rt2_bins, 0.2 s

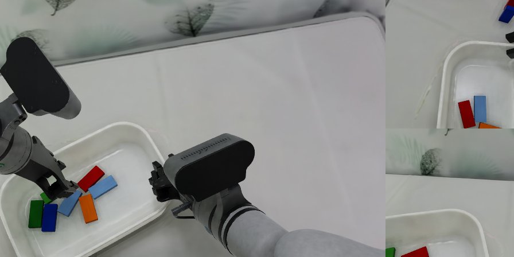R 400 39 63, 67 38 -64, 39 -91 -14, 20. L 387 185 102, 10 -19 -98, -88 -47 0, 30. Camera 139 33 747, 42 -5 -91, -13 -99 0

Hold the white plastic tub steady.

0 128 130 125 130 128 129 169 128 128 128 128 128 128 132
